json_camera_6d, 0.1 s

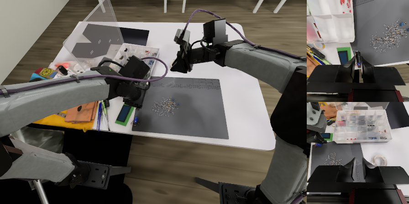R 90 -161 573, -83 -2 56, 30 -86 42, 22. L -68 10 568, 19 10 98, 94 27 -21, 18. Camera 564, -7 -46 -89
{"right": {"position": [0.090, -0.161, 0.573], "rotation": [-0.468, -0.517, -0.717, 0.304, -0.856, 0.418], "gripper": 0.022}, "left": {"position": [-0.068, 0.010, 0.568], "rotation": [0.286, -0.957, 0.048, 0.940, 0.270, -0.207], "gripper": 0.018}}

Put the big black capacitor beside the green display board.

{"right": {"position": [0.090, -0.161, 0.573], "rotation": [-0.467, -0.518, -0.716, 0.305, -0.855, 0.420], "gripper": 0.022}, "left": {"position": [-0.068, 0.015, 0.581], "rotation": [0.271, -0.962, 0.035, 0.946, 0.259, -0.196], "gripper": 0.006}}
